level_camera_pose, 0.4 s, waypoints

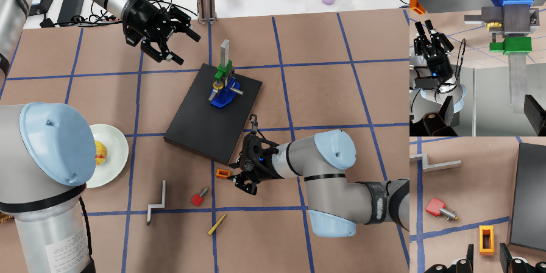R 37 757 234, -60 79 11, 18 1 98, 33. L -65 559 488, 80 39 -45, 49 0 87, 80. Camera 808, -5 91 41, 100 5 0
R509689308440579511518501598033 L484640372580539455549500587080

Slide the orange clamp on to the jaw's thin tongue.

R504697310440579511518501598032
